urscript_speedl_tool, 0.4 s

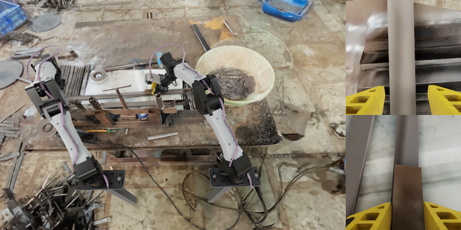R -126 807 647, -69 73 -4, -12 -6 99, 31. L -643 796 614, -43 90 -3, -6 1 100, 44. Camera 849, -2 85 52, 100 3 0

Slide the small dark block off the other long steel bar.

speedl(in_tool([0.028, 0.045, -0.037, -0.24, -0.01, 0.24]), a=5) # right
rq_move(255) # right
speedl(in_tool([0.000, 0.000, 0.000, 0.00, 0.00, 0.00]), a=5) # left
rq_move(136) # left
